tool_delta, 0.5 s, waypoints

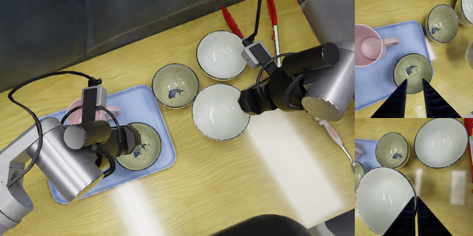R 143 887 275, -44 87 21, 80 26 54, 6. L -111 872 185, 21 91 35, 96 -25 7, 30. Camera 1014, 0 97 25, 100 0 0

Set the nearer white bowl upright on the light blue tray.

R500500500500500500494 L513621506502503491507
